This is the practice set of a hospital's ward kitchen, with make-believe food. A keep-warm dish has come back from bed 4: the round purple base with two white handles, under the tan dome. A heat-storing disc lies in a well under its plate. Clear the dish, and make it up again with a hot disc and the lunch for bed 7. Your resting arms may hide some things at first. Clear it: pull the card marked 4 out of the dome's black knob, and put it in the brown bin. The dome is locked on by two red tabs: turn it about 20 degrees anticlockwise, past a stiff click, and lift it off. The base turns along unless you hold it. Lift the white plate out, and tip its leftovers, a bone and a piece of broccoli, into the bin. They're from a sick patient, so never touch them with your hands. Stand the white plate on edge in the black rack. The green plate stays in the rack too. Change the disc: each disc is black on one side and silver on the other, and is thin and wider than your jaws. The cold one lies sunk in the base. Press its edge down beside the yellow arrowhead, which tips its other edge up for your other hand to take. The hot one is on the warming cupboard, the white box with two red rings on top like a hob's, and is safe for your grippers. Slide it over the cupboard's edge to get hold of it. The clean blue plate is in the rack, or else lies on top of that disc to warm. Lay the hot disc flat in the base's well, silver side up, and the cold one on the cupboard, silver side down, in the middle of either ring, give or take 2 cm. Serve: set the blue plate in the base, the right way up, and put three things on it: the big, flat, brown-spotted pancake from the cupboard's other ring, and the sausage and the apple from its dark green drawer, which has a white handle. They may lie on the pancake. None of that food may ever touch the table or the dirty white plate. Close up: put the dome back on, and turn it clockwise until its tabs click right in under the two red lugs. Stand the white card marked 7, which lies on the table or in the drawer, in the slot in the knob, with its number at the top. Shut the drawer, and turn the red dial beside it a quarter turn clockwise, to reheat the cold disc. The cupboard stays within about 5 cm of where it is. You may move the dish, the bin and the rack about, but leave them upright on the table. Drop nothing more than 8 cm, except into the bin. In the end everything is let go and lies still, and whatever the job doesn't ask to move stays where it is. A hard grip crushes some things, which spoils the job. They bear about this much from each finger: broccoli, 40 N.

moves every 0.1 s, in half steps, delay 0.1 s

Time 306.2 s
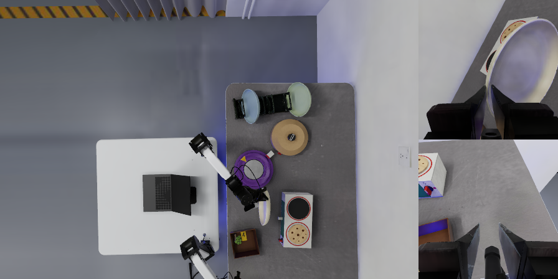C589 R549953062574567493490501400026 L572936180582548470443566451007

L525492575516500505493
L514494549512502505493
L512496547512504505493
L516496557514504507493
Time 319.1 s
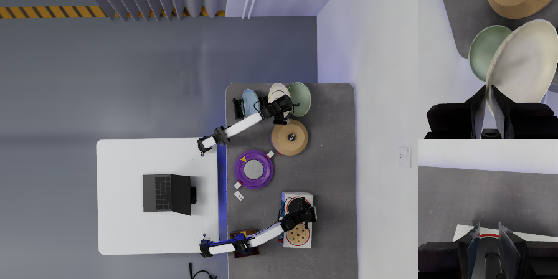C589 R639965162572568510513501401026 L599940306558578524419558505007

R502512500
R502510500
R502510500
R502512500
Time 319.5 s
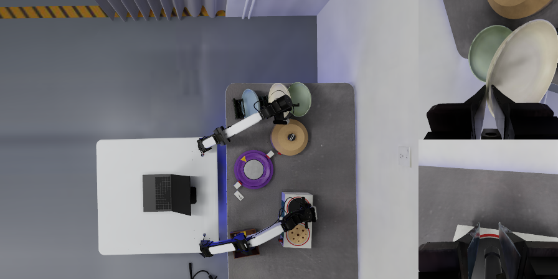C589 R639965162572568510513501401026 L599940305558578524419558505007

R500510498
R500504498
hold
hold
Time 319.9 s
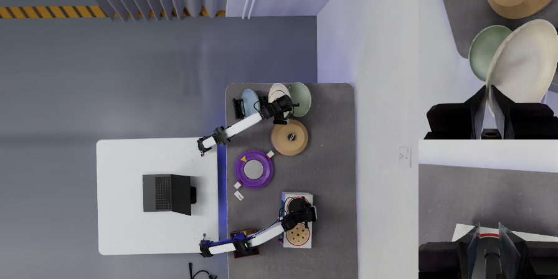C589 R639966162572569510513501401026 L599940305558578524419558505007

hold
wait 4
R504518500 L496510500502502502493
R506538498 L492520500
R506542498 L490524500
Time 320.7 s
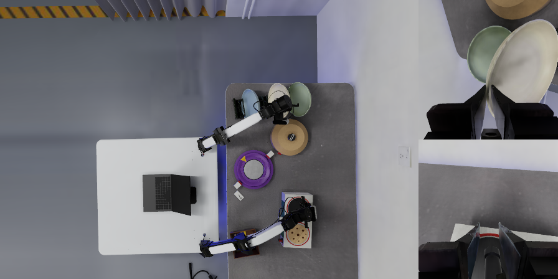C589 R640969162572569509513500401026 L598941305557579524418557505007

R508532498 L492520502
R508520498 L494518502
R504520498 L494520502
R502510498 L494522502
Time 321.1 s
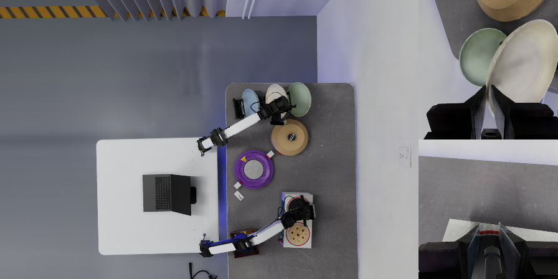C589 R640976162572569509513500401026 L596946305556579524418557506007

L494520504
R486498497 L496518502
R470500499 L496518502
R460500498 L496516502
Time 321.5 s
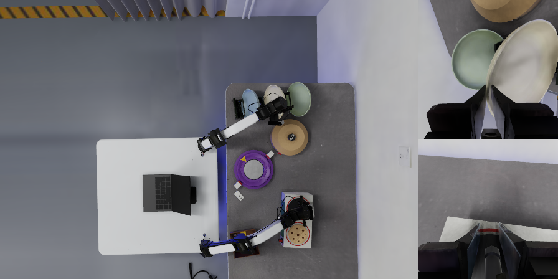C589 R639977161572568509513500401026 L594951304556579524418557505007

R458502502 L498514502
R458504502 L498510502
R458506502 L500510502500502500493
R460508502 L500510502
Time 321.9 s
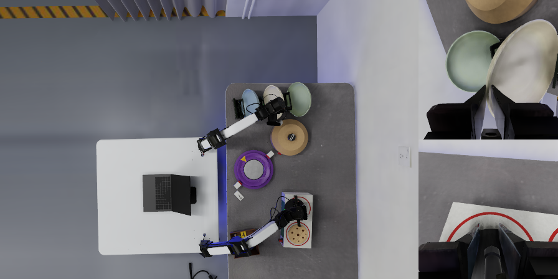C589 R630976161573567509513500401026 L593955304556579524418557506007

R460508500 L500512502
R474508501 L498514502
R488510499 L500510502
R494510500 L502506502
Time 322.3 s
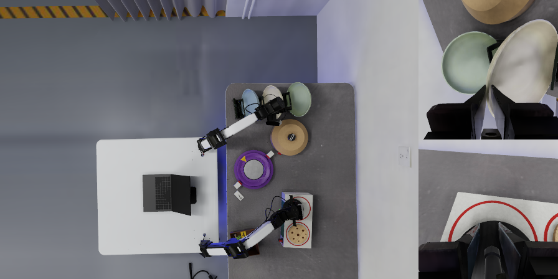C589 R626976162573567509513500401026 L592957304556579523418556506007

R494508500 L502504500
R496494498 L502502500500500500517
R496484498 L502502500500500500517
R498478500 L502502502500500500513
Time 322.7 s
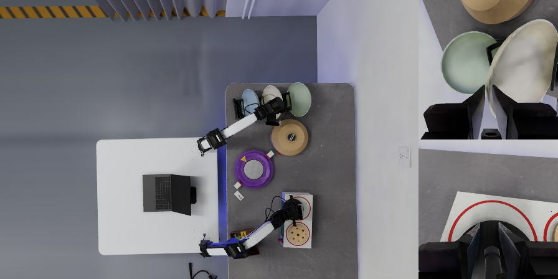C589 R625976161572569509513499401026 L592957304556579524418557506022

R502478502
R502480500
R502480500
R504474502
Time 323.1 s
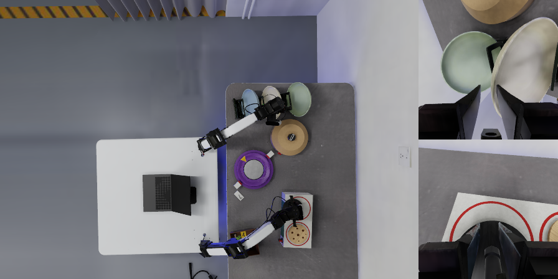C589 R625973161572569508513499401026 L592957305556579524418557506023

R504472502
R504476500
R502480500
R502486500
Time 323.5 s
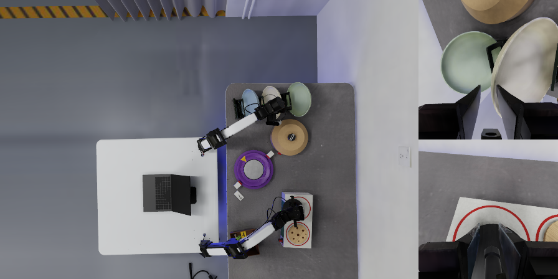C589 R626970162572569509513499401026 L592957305556579524418556506024

R502492500
R502492500
R502492502
R502490502
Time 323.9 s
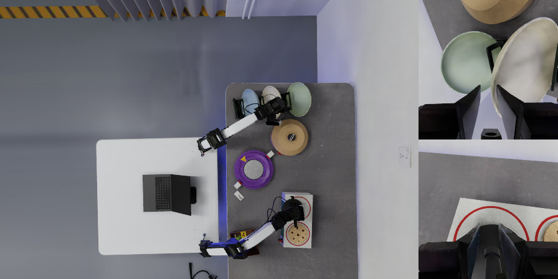C589 R626970162572569509513499401026 L592957305556579524418556506024

R502494500
hold
hold
hold
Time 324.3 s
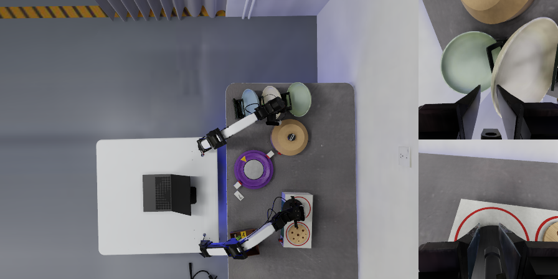C589 R626969162572569509513500401026 L592957305556579524418556506024

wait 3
R518510499500500508500 L490478496
R536522498497500518500 L482458491
R534540491495500522500 L473446485496492500500
R518554491495498522500 L467446479492484500500
R506546496497498514500 L465476472486472503500
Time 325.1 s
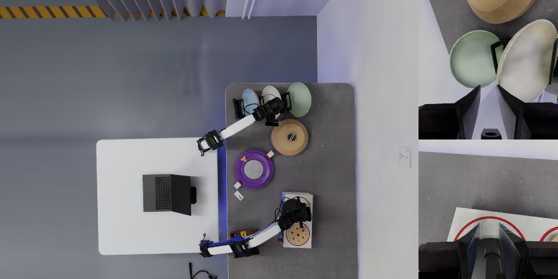C589 R633971161567574509512501401026 L590949303557578524419558504024

R500538502498498506500 L467498469482464507500
R500524502 L469510467480458507500
R500516502 L467510467480456505500
R500510502 L466510462480456503500
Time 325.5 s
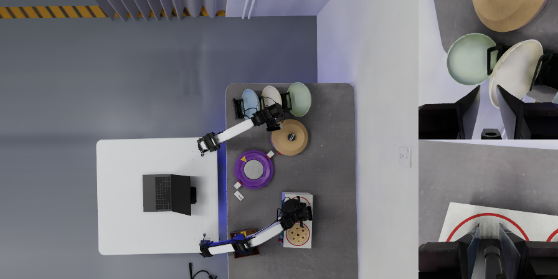C589 R633976161564576509513501401026 L585947296550582527420556478024

R498510502 L466514460480456505500
R496510502 L466518456480456505476
R492508502 L464520452480456505476
R490506500 L464520450480456503490
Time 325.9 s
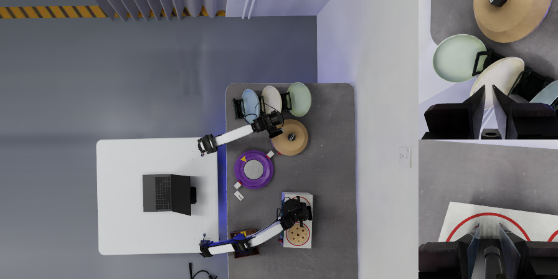C589 R633977161563577509513501401026 L581950288542586528426551455005

R490500500 L462520450480456503500
R492500500 L462522448482456503500
R490500500 L462524448482456505500
R490500500 L464526446482456505500
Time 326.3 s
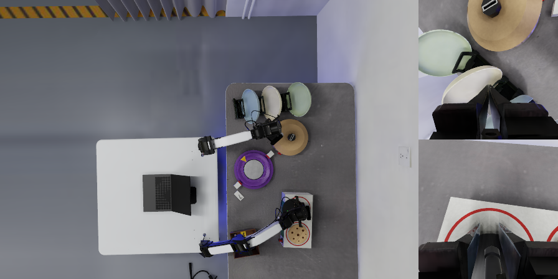C589 R631977161563577509514501401026 L576954275533591526441541430000

R490500500 L462526446482456503500
R490500498 L462526442482456503500
R490502498 L464526444484454503500
R490502498 L464530444484454503500
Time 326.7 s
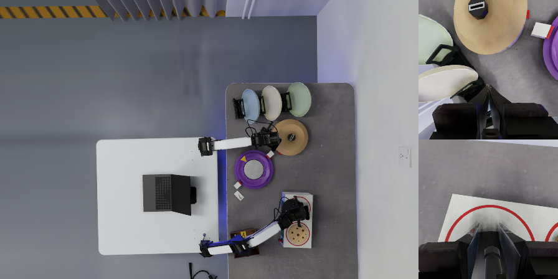C589 R629977161564577509514500401026 L571959263525594522460530413000

R490504498 L464530444484456503500
R488504497 L464528444484456503500
R488504497 L466530444484456503500
R488504497 L466530446482456503500
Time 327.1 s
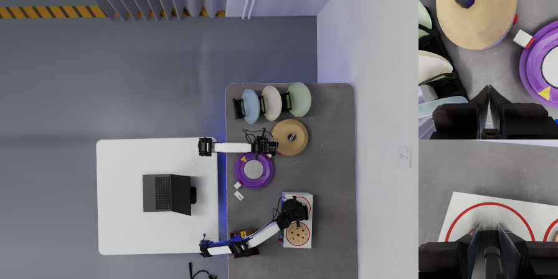C589 R628976161564576509514500401026 L566965251518597517483520403000

R488504497 L466532446482456501500
R486506497 L468532447484456501500
R486506497 L472530449484456501500
R486506499 L476530451484456501500
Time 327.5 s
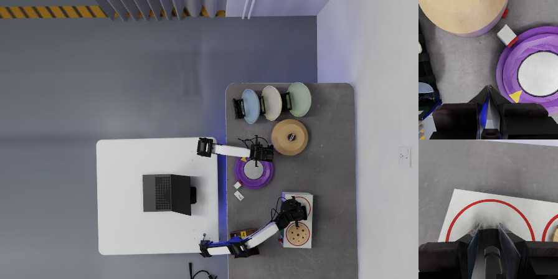C589 R626976161564576509514500401026 L561972240513599509508508401000

R486506497 L476530453484456501500
R490508498 L478532455484458501500
R494508498 L478530459484458501500
R494508498 L480530463484456501500
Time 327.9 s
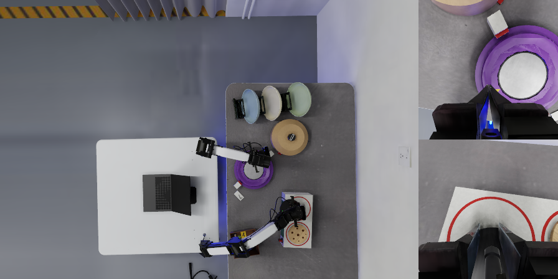C589 R625976161564576509514500401026 L557978231511599501530498405000

R494508498 L483528467486458501500
R494508498 L489518481492472500500
R496494498 L491514486492474500500
R498484498 L491516486492474502500
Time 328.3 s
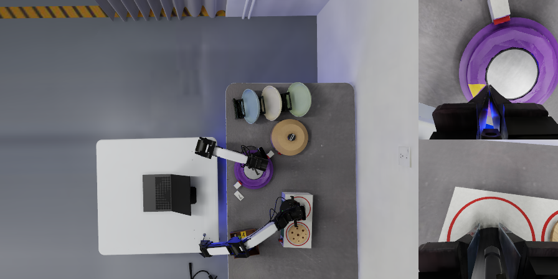C589 R625976161564576509514500401026 L555983225510599493550489414000

R500476498 L491516486492476502500
R504480500 L492510494496484500500
R506482500 L494508498498486500500
R506482500 L494508500498484500500
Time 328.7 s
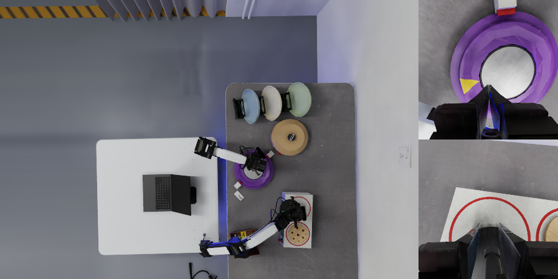C589 R624973160563577508514500401026 L554985222511599488560484422000

R508478500 L492510498498484502500
R506478500 L492510498498484502500
R506480500 L494510498498486502500
R506484500 L494508500498488500500
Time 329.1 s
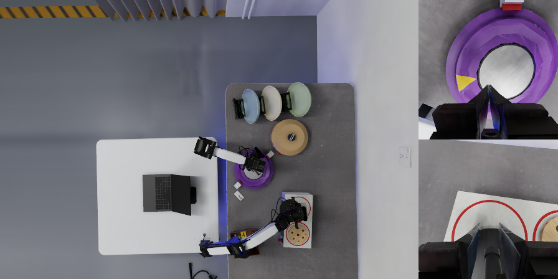C589 R625970161563577508514500401026 L554987220511598485567482429000

R506488500 L494504504502492500500
R506494500 L496502506
R506494500 L496500508
R506494500 L498500510
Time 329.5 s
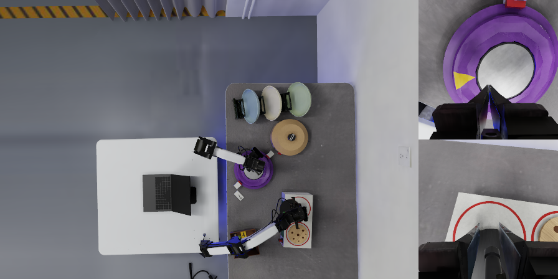C589 R625969161563578508514499401026 L553988219512598484570481431000

R506494500 L496500510
R504496500 L496500510
R504496502 L496500510
R504496502 L498502506
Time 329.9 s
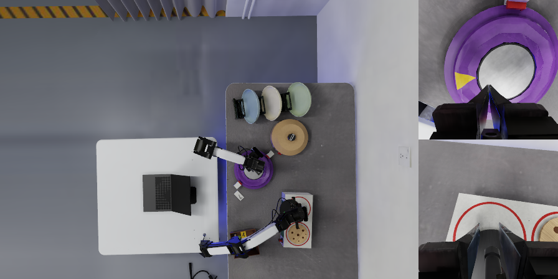C589 R625969161563577508514500401026 L553988220512598486570482431000

hold
hold
hold
hold
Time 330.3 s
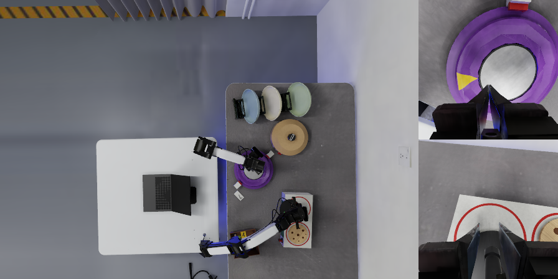C589 R626969161563577509514500401026 L553988220512598487570482431000

R474492507508494508500
R447480514517486515500
R427476519521482521504
R423480521523480521500
R439494515517486519500
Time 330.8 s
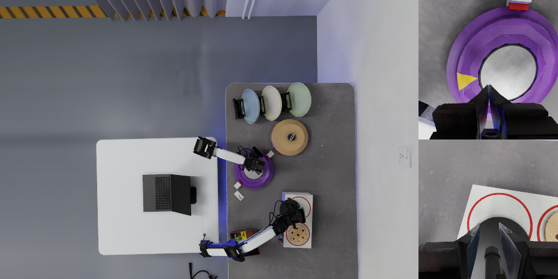C589 R615964164554581524523514404029 L553988220512598487570482431000

R439500519517484519500
R431502523519482521500
R443500520515484517500
R443502522517484517500
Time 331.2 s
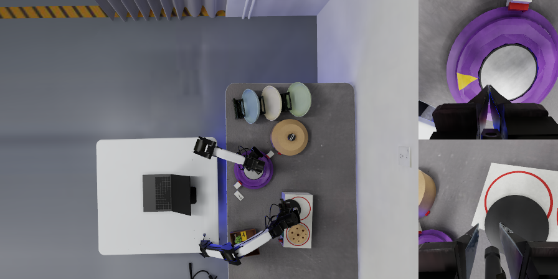C589 R605964167543583537529526408029 L553988220512598487570482431000

R431508525519482519500
R445504524515484515500
R447504530517484515500
R436510533521480519500
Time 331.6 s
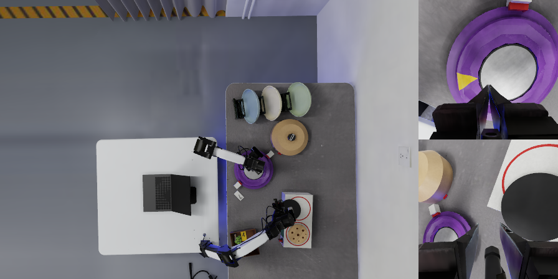C589 R595966171530582549534539414029 L553988220512598487570482431000

R449508526517484517500
R451510530517482515500
R442516534521478519500
R453512528515482515500
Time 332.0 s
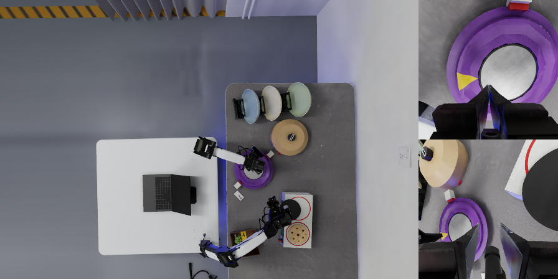C589 R586969176515578560537552423029 L553988220512598487570482431000

R455514530517480515500
R450522536521478517500
R442532544525472523500
R446530546525472523500
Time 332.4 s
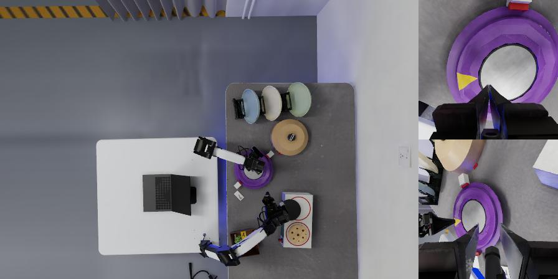C589 R578973182498571570539565435029 L553988220512598487570482431000

R465516530517480515500
R473514527513482513500
R475514527515482513500
R473516527515480515500
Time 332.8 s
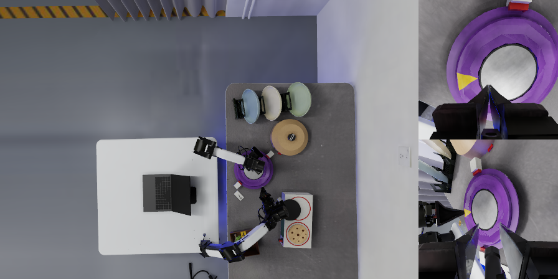C589 R572979189480561577538577448029 L553988220512598487570482431000

R481506519512486509500
R485502515510488506500
R487502515510488506500
R485506515510488508500
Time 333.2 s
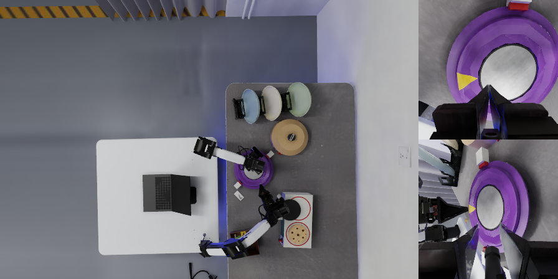C589 R570981192472555579537582456029 L553988220512598487570482431000

R485506513508488508500
R487504513508490508500
R485504511508490508500
R487502511508490508500
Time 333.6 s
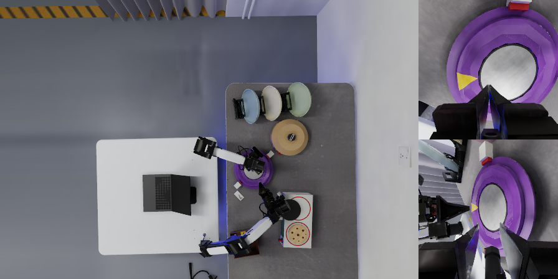C589 R569983194466551579536585461029 L553988220512598487570482431000

R488498507506492504500
R490496504504496502500
R492494502
R492494500
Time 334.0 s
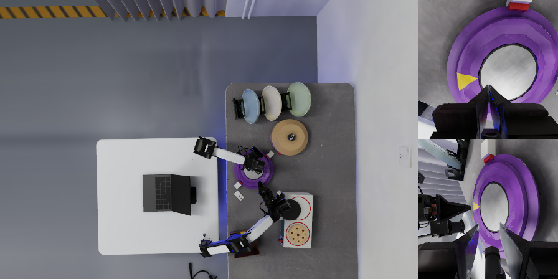C589 R569983195464549579536586463029 L553988220512598487570482431000

R492496500
R492494500
R494496500
R494496500
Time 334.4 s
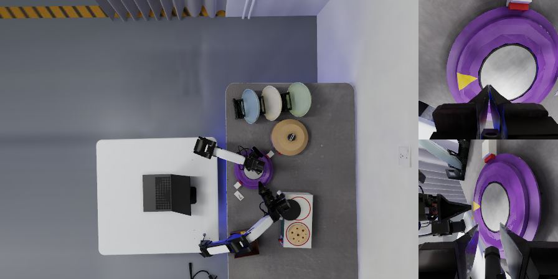C589 R568983195463548580535587464029 L553988220512598487570482431000

hold
hold
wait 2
L500518502
L500536502500502500500
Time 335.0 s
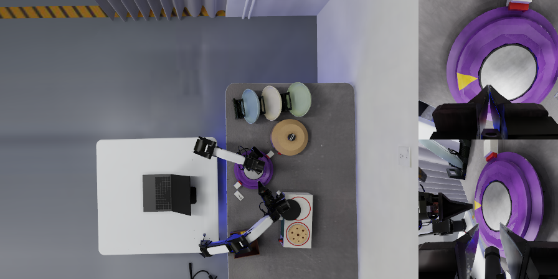C589 R568983195462548579535587464029 L553989220511598487570483431000

L504540502
L508532500498504498500
L506522498
L504518498
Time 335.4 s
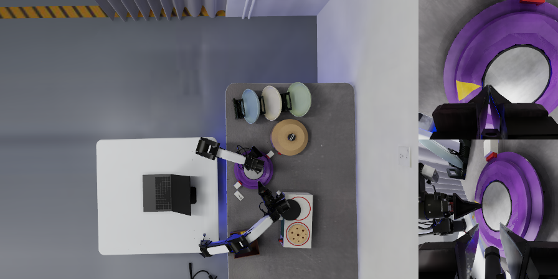C589 R568983195462548579535587464029 L553996221511599487569483430000

L504514496
L502516496
R495508516 L502510496
R491514528500502500500 L502504498
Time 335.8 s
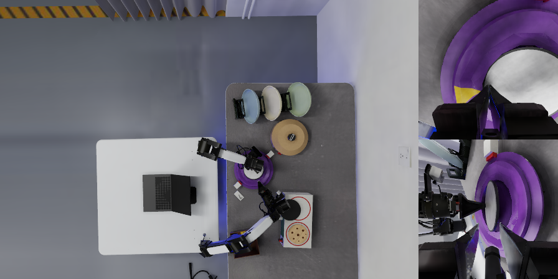C589 R568983195462548579535587465029 L553999221511599487569483430000

R491514528
R495516524
R499516520
R501520518
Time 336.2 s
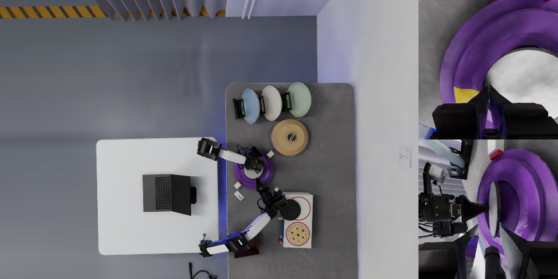C589 R565984200462547580535587466029 L553999221511599487569483430000

R499518514
R499518514 L502500496
R495520518 L502500496
R493522522
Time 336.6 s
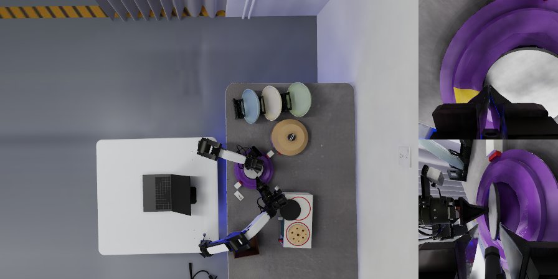C589 R565985201463546581533588465029 L553999221511599487569483430000

R489524524
R487522521496500498471 L502500496
R487522517496498498471 L502500496
R483516517498496500485 L502500494
